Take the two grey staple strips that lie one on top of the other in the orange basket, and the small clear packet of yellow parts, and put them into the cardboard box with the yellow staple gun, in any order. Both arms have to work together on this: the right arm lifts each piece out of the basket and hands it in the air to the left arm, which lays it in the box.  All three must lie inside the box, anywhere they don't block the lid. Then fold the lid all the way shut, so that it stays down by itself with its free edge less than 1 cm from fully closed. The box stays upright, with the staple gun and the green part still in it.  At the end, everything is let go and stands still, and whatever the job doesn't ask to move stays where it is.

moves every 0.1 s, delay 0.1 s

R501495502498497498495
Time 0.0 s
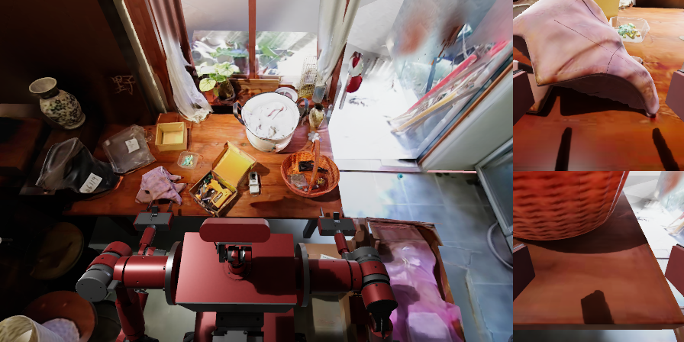C560 R596823380503541591600500497091e605800235 L388819388504537593600497497092e385804242

R500488505496493496495 L499498502
R501485506495492495500 L499498502
R500486506496493495500
R500486506496493494494
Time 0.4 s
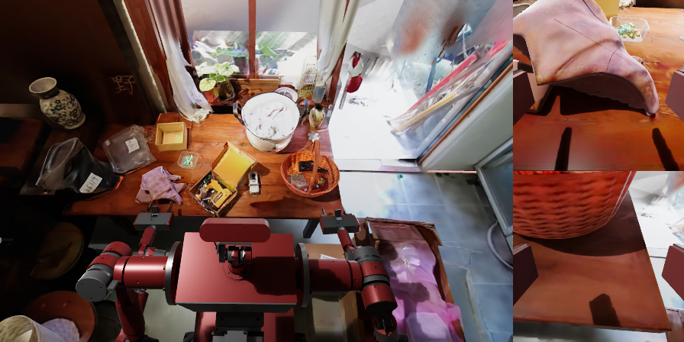C560 R597819381498547588600496505087e614801240 L388819388504537593600497497092e385804242

R501486506495492494494
R501485506495492495500
R501486506496493495500
R501486506496493495494
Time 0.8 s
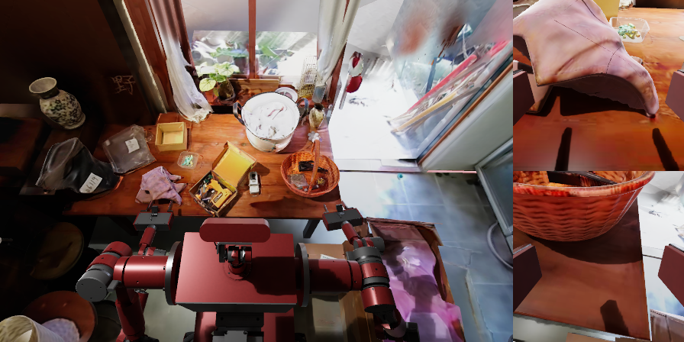C560 R598814383493554584598490515082e625801250 L388818388504537593600497497092e385804242

R501486506495492495494
R501486507495492494500
R502487506496493495500
R501487507496492495494
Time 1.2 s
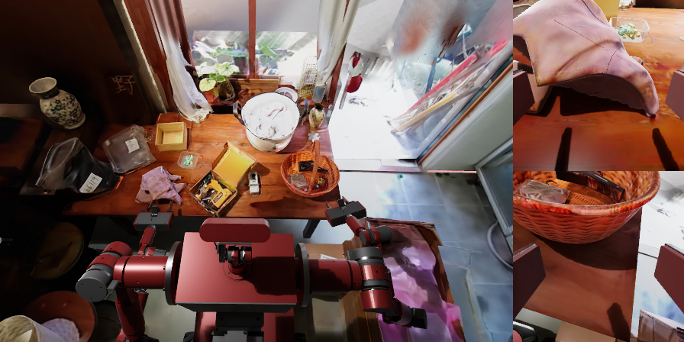C560 R598809385488561578596486526076e635800263 L388818388504537593600497497092e385804242

R501488509495491494494
R501487510495492494500
R501490508496494495500
R500492509496493495500
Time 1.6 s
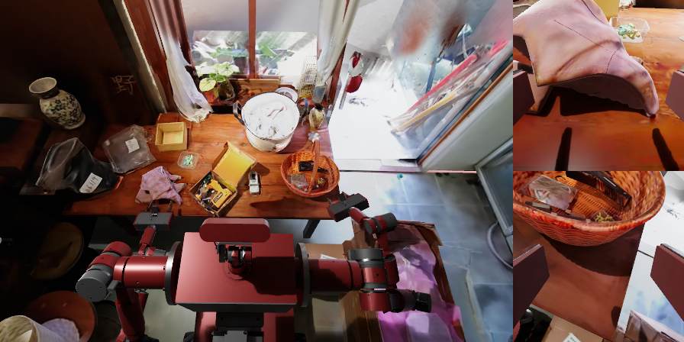C560 R599804388484567572591482537071e642797278 L388818388504537593600497497092e385804242

R500492511495492494500
R501490513495491494500
R500493509496494496500
R500495510496495496495
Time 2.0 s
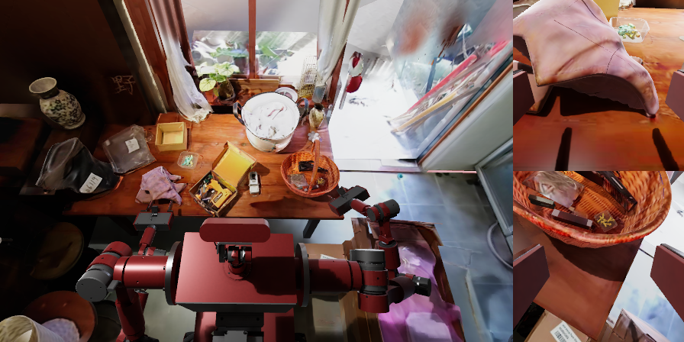C560 R599801392482574565585479548071e645795292 L388818388504537593600497497092e385804242

R499497512495493495495
R499495515495492494500
R500496512496493495500
R500496512497494496500
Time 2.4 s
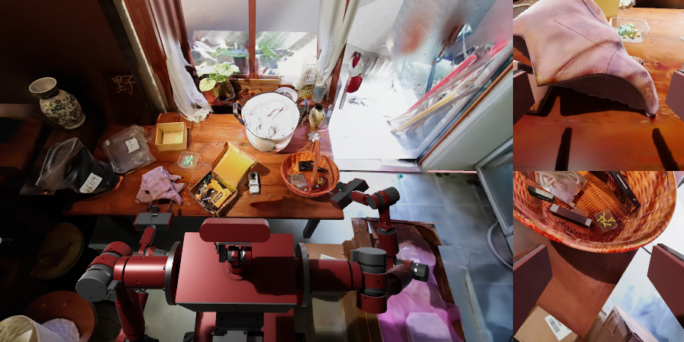C560 R599800396481580557579478557067e645792305 L388818388504537593600497497092e385804242

R499498513495493495500
R499497515495492495500
R499496513496493496500
R499497512496493495495
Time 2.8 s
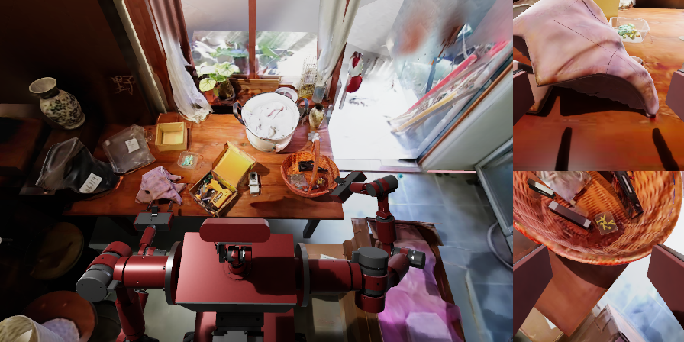C560 R598800401481585549571478567066e644789317 L388818388504537593600497497092e385804242

R499497514495493495495
R499496515495493495500
R500497512496493495500
R500497512496493495500
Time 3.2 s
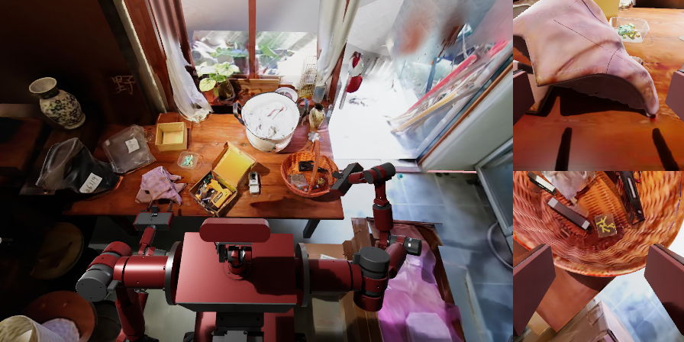C560 R598799406481590540563479575062e642785328 L388818388504537593600497497092e385804242

R500497514495493495500
R499496515495493495500
R499497512496494496500
R500497512496493495495
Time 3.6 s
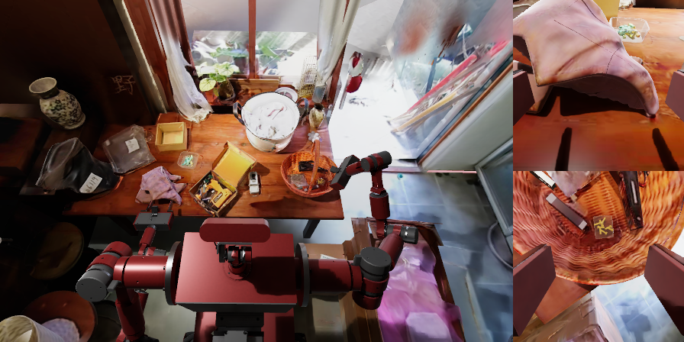C560 R597798411483593532554482582062e639780337 L388818388504537593600497497092e385804242

R500498514495492494495
R499497515494493495500
R500497512496494496500
R500501511497494496500e485495515
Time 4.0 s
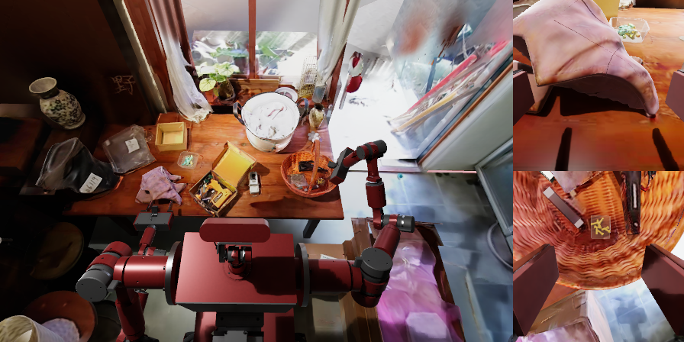C560 R597798416487596523544485589058e635775346 L388818388504537593600497497092e385804242

R499505512496494495500e481497515
R497506512495494496500
R498504509497495497500
R499506506498497497495
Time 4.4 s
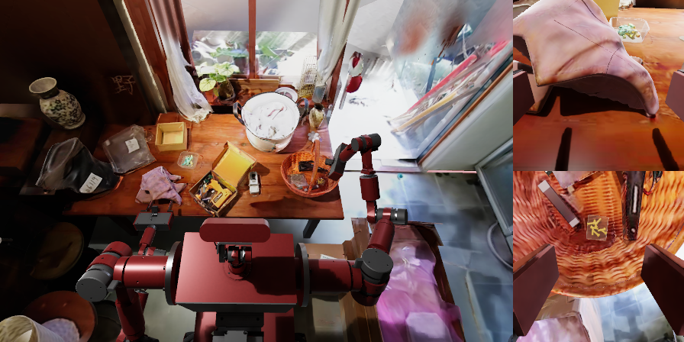C560 R596800421490598515535489593058e629773352 L388818388504537593600497497092e385804242

R499510505498497498495
R498511505498497498500e486505503
R498511506498497497500e484506504
R497512505498497498500
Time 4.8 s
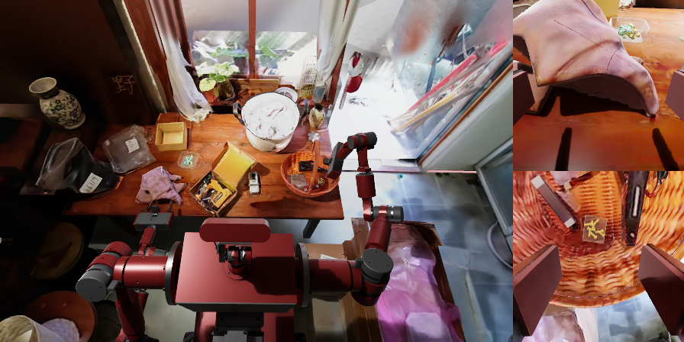C560 R595804423492599512531491595053e626773354 L388818388504537593600497497092e385804242

R498512504
R498512503499498498500
R498513503
R498512503e489507499
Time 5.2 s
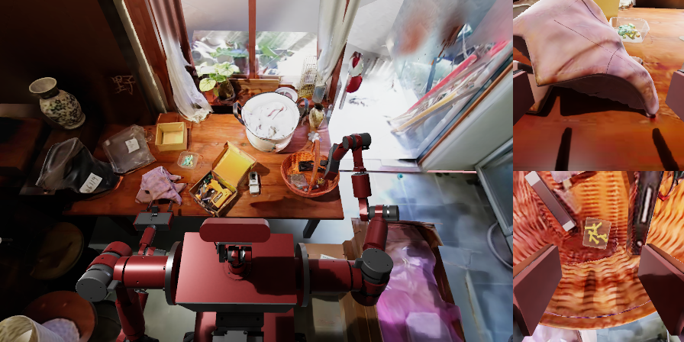C560 R593810424494599510529493596053e622775354 L388818388504537593600497497092e385804242

R499512502499498499500e488507499
R498512502
R499510503499499499500
R500505502
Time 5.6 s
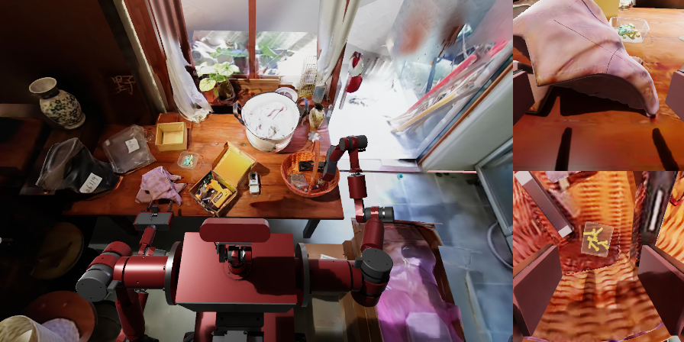C560 R592815425494600508527494596053e619778354 L388818388504537593600497497092e385804242

R500504502
R500506502500498499500
R500507502e492504499
R500506502e490505499
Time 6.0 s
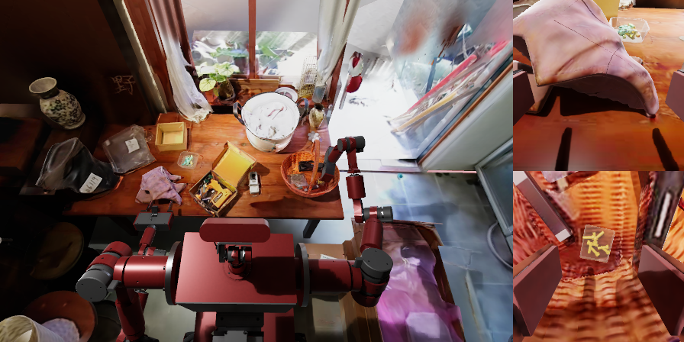C560 R591818425495600507526494596053e618778354 L388818388504537593600497497092e385804242

R500505501500499499500
R501504502
R501504502
R501504502500499499500
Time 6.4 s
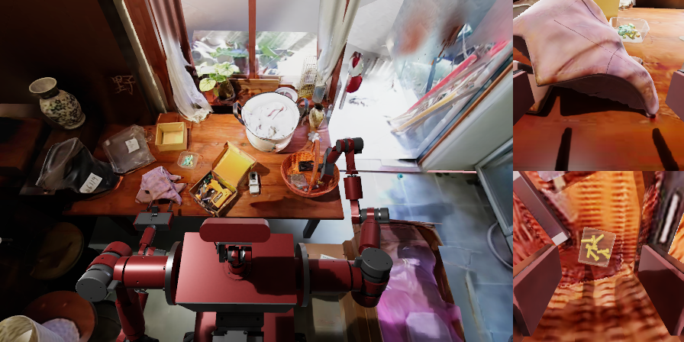C560 R590820426495600507525494597053e615780354 L388818388504537593600497497092e385804242

R501503502
R501502502
R501502501500499499500e493502501
R501502501e492502501
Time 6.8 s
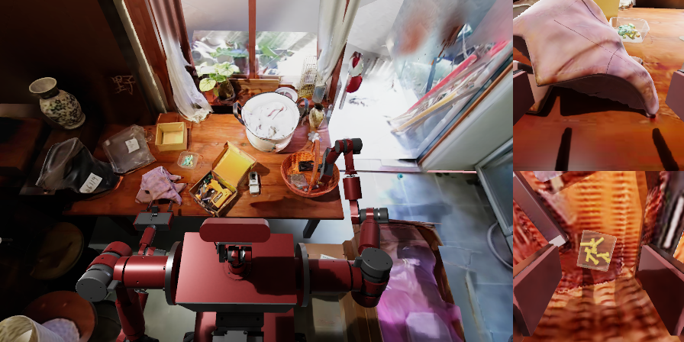C560 R590822426496600507524494597053e614780353 L388818388504537593600497497092e385804242

R500502502
R501502502
R502502501
R502501501499499499500
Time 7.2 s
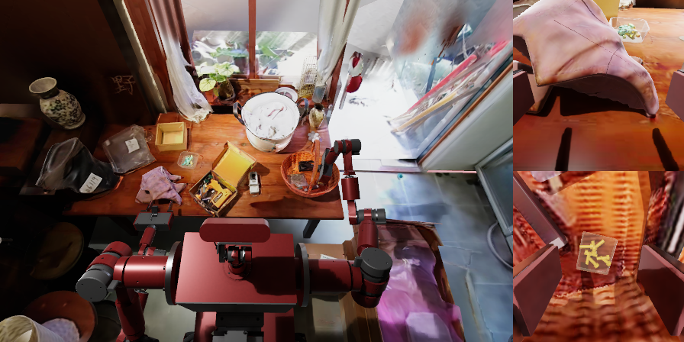C560 R589823426496600506524495597053e612781353 L388818388504537593600497497092e385804242

R501501502
R501502502
R502501501
R502501501e494503499
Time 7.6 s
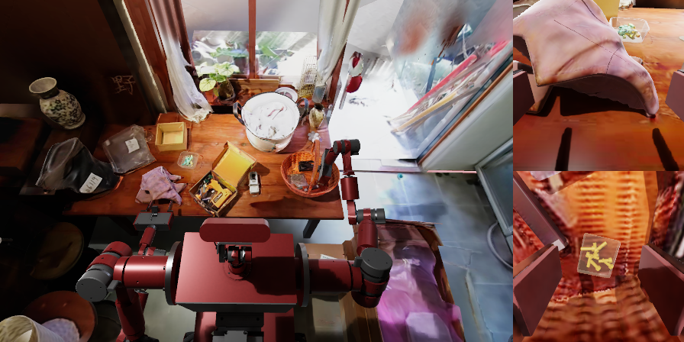C560 R589825426496600505524496597053e611782353 L388818388504537593600497497092e385804242

R501501502e492502500
R500502501
R502500501
R502499502
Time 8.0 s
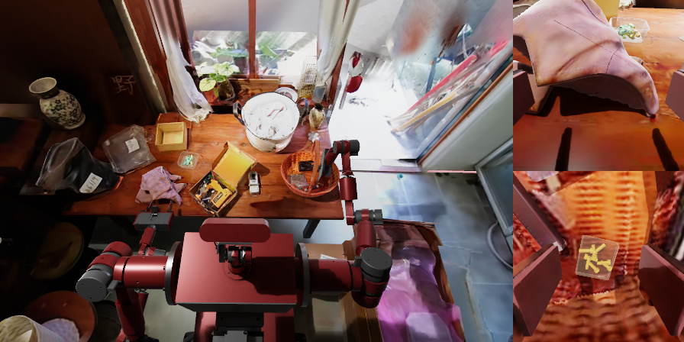C560 R589825426496600505524496597053e609782353 L388818388504537593600497497092e385804242

R502499502
R502499501
hold
R501503502
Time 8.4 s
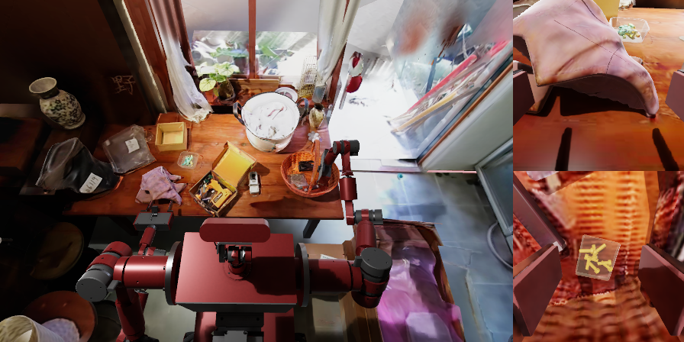C560 R589826426496600505523496597053e609782353 L388818388504537593600497497092e385804242

R500507503
R500508502
R501507501
R500507501
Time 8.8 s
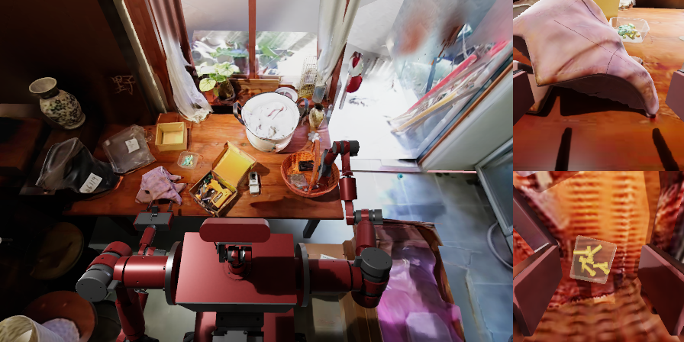C560 R589828427496600506523495597053e609782353 L388818388504537593600497497092e385804242

R500505501
R500504501
R500505501
R500505501e493503499
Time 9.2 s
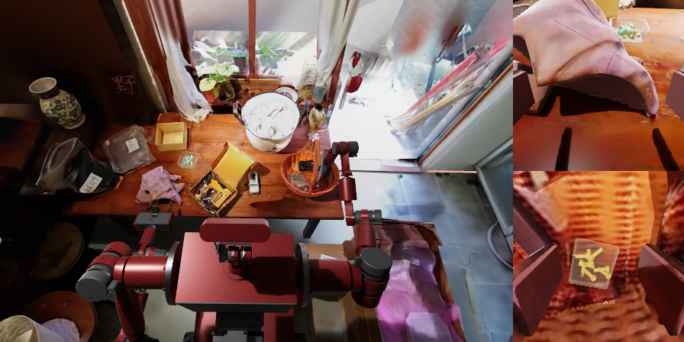C560 R589830428496600506523495597052e609783353 L388818388504537593600497497092e385804242

R500504501e493503499
R499504501
R500504501
R500503500
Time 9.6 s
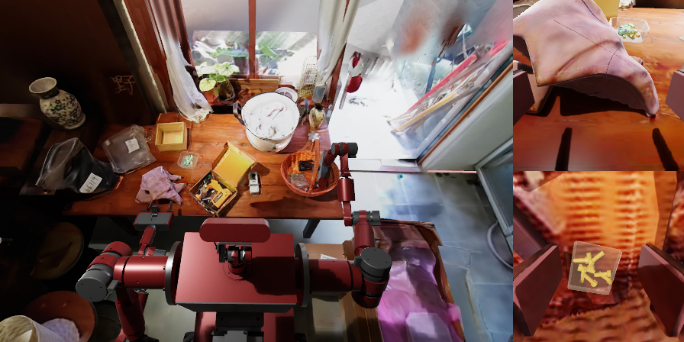C560 R589831428497600505523495597052e607784352 L388818388504537593600497497092e385804242

R500502500
R500502500
R500503499
R500503499
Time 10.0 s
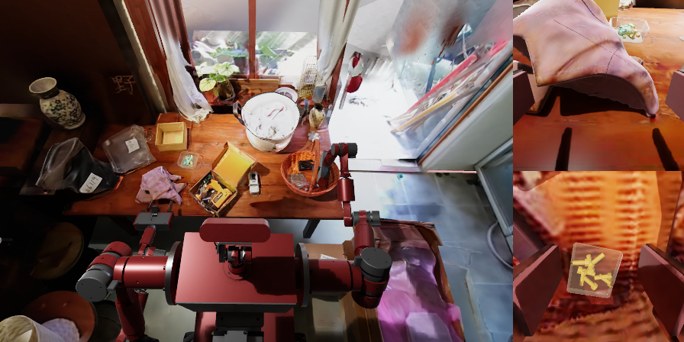C560 R589832428496600506523495597052e607784352 L388818388504537593600497497092e385804242

R500502499
R500502499
R500502499
R500502500e494502499
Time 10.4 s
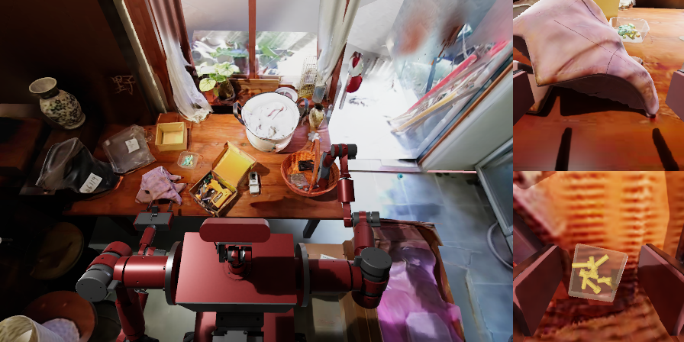C560 R589834428496600505523496597052e607785352 L388818388504537593600497497092e385804242

R500502500e494502499
R500503499
R500503499
R500502500
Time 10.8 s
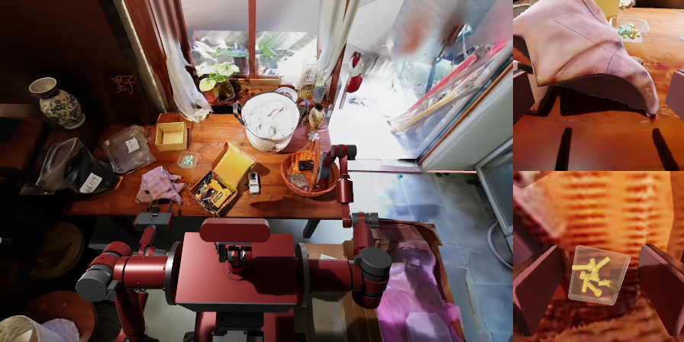C560 R589835428497600505523496597052e606785351 L388818388504537593600497497092e385804242

hold
hold
R500500500500499499471
R500500500500499499471
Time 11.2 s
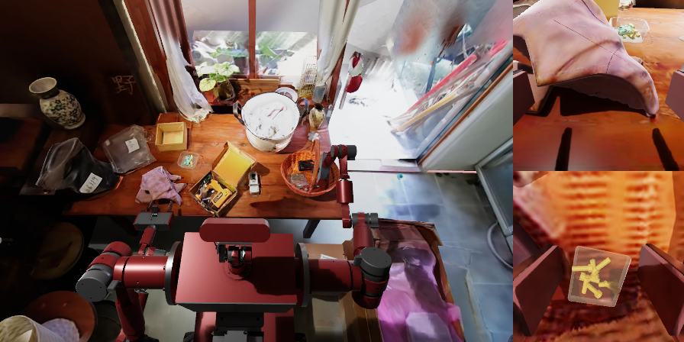C560 R589835428497600506523495597044e606786351 L388818388504537593600497497092e385804242

R500500500500500500488
hold
hold
hold
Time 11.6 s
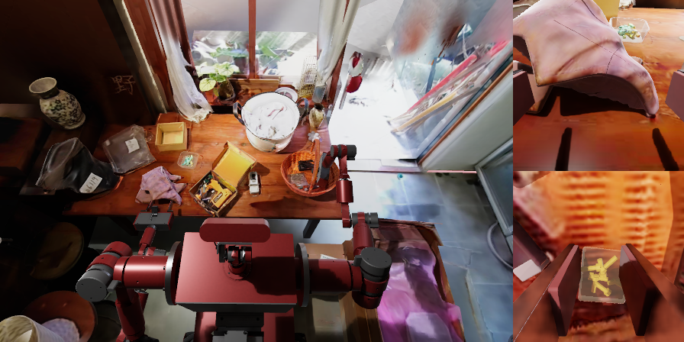C560 R589835428497600506523495597026e605785351 L388818388504537593600497497092e385804242

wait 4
R500500500500500500537
R500500500500500500537
R500501500500500500515
hold
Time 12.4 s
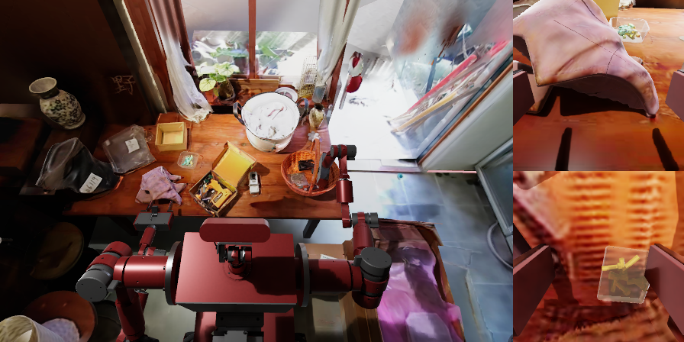C560 R589835428497600506523495597063e605785351 L388818388504537593600497497092e385804242

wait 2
R500501500
R500502500499500500500
hold
R500502500
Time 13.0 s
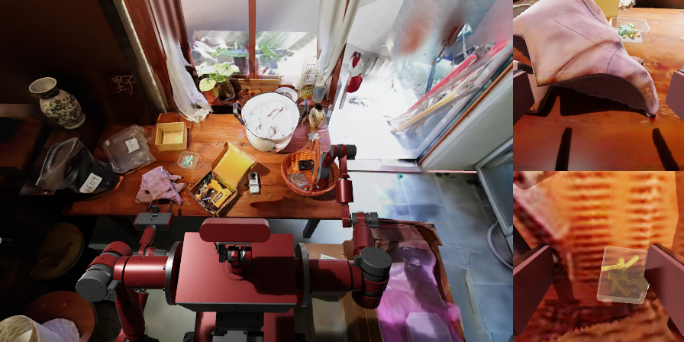C560 R589835428497600505523496597062e605785351 L388818388504537593600497497092e385804242

R500502500
hold
hold
R500501500500500500463
R500501500500500500463
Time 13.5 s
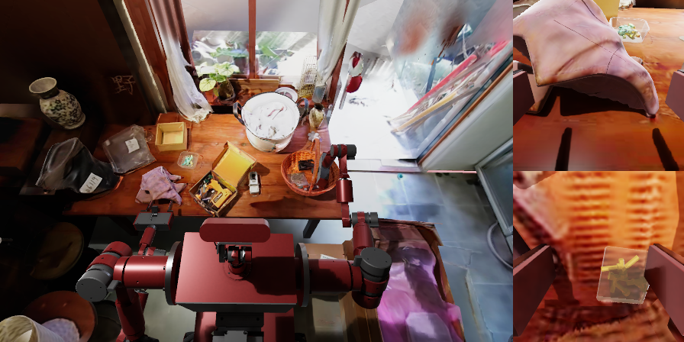C560 R589835429497600506523495597051e605785352 L388818388504537593600497497092e385804242

R500503496498500500486
hold
hold
hold
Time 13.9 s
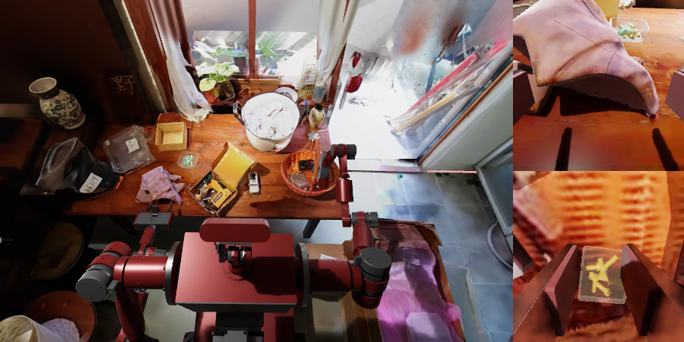C560 R589835429497600506523495597028e605785352 L388818388504537593600497497092e385804242

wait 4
R500497499499499499517
R500494499499499498517
R499494500499498497524
R498494500499498496519
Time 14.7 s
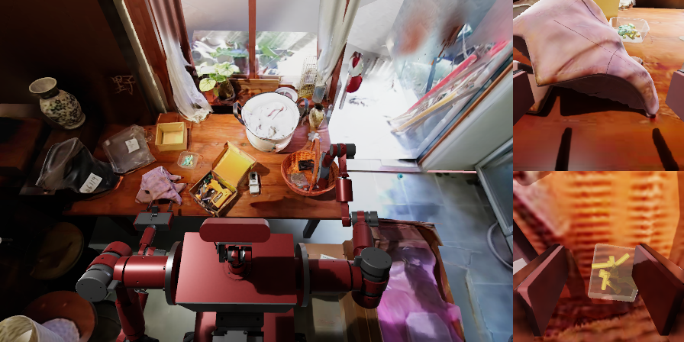C560 R589834428499600503522497598052e605784352 L388818388504537593600497497092e385804242

R498496501500498497506
R500498500500498498500
hold
hold
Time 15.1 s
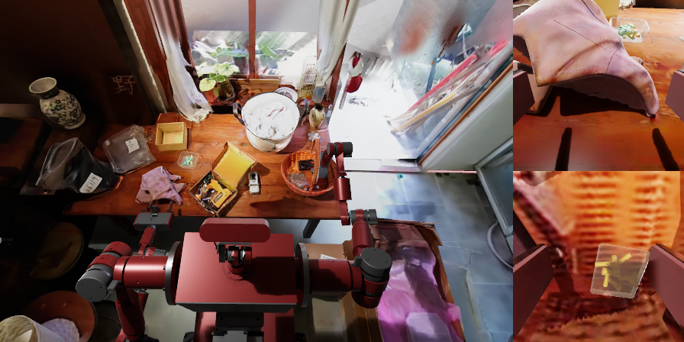C560 R589833427503600502519497598065e604784353 L388818388504537593600497497092e385804242

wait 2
R499500501500500500507
R498501501500501500507
R498501501
R498501502
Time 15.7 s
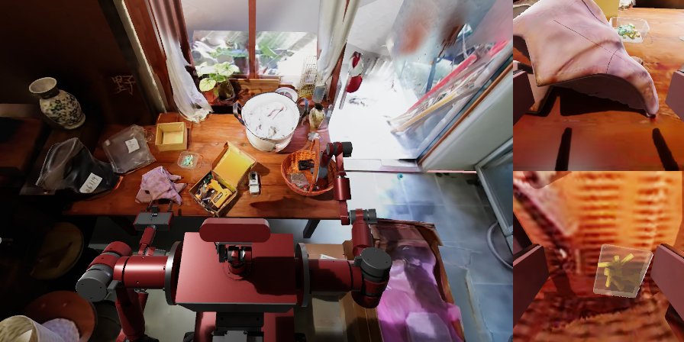C560 R589833427503600502519497598072e603783354 L388818388504537593600497497092e385804242

R498501502499501500500
R498501502
R498501501
hold
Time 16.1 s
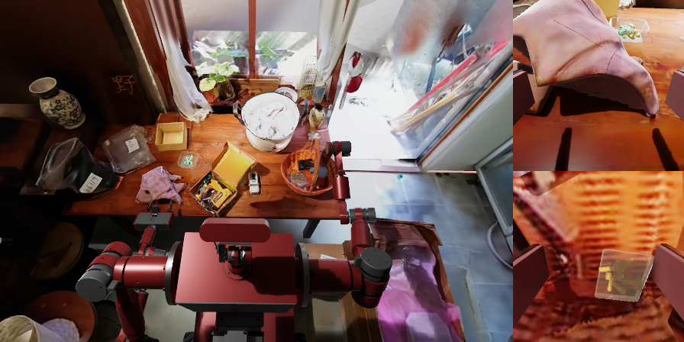C560 R588834428503600501520498598072e603783355 L388818388504537593600497497092e385804242

hold
hold
R501500500500500500488
R501500500500500500488
R500501500
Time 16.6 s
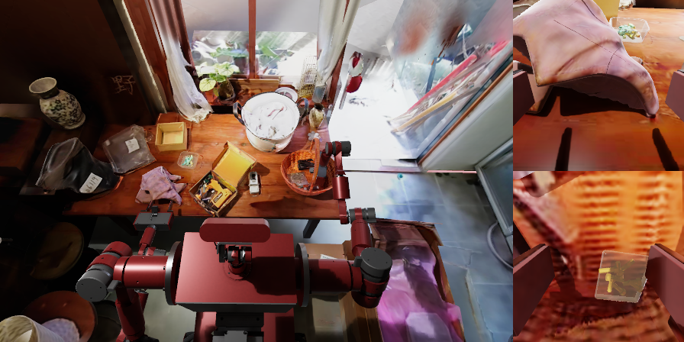C560 R588834428503600501520498598062e602783355 L388818388504537593600497497092e385804242

R500502500
hold
R501502500
R502503500
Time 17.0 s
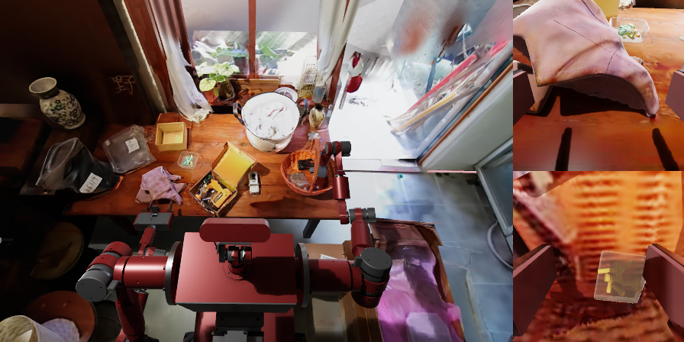C560 R588834428503600502521498598060e602783355 L388818388504537593600497497092e385804242

R501502500
hold
Re496503498
R501500499500500501491e496503497
